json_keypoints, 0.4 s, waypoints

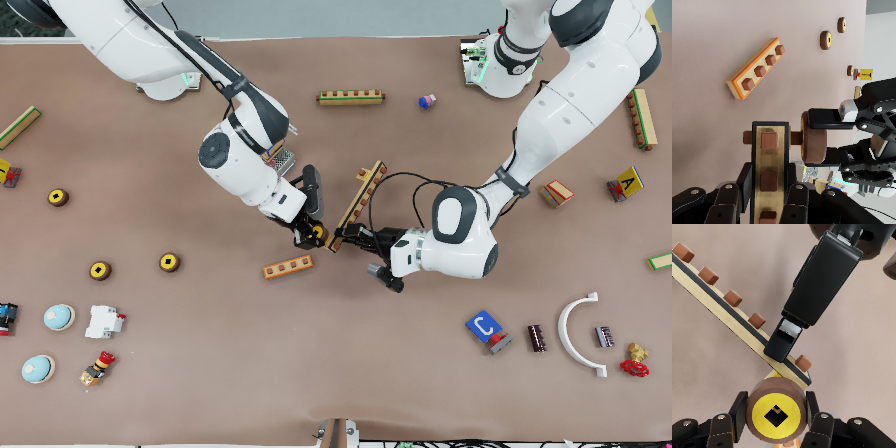R 548 -26 130, 13 47 -87, 97 13 22, 52. L 545 35 113, -32 -81 -49, -13 -48 87, 31. Camera 861 37 1038, -35 -2 -94, -1 100 -2
{"right": {"points": [532.0, -82.5, 234.3, 513.4, -30.6, 121.8, 582.8, -21.4, 137.4]}, "left": {"points": [583.0, 131.7, 172.7, 541.4, 22.5, 135.5, 548.2, 46.9, 91.1]}}

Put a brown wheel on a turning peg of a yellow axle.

{"right": {"points": [530.6, -79.3, 232.6, 531.9, -25.1, 124.5, 562.1, -21.0, 131.4]}, "left": {"points": [583.0, 132.0, 172.5, 543.5, 30.0, 122.0, 546.3, 39.8, 104.3]}}
